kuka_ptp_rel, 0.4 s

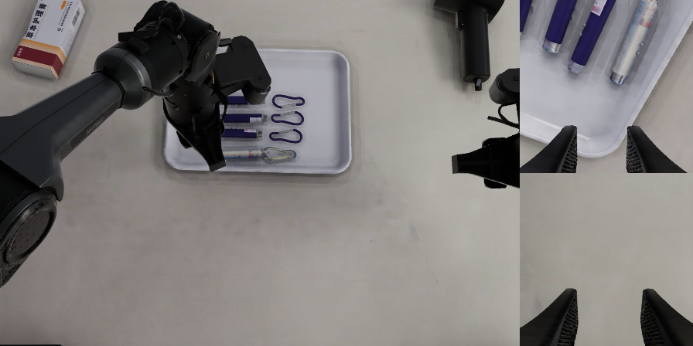R joints 6 75 -44 -4 50 6, 257 -289 136, 27 1 -96, 5 -100 1, 38. L joints -34 117 -82 -3 62 34, 318 81 81, -3 -3 -100, -92 -40 4, 28. Camera -6 11 856, 33 -1 -94, 1 -100 1

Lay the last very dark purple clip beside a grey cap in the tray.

R: GRIP(38.3)
L: PTP_REL {A1 10.28, A2 -22.79, A3 25.98, A4 -2.83, A5 -13.17, A6 -10.10}
L: GRIP(33.1)
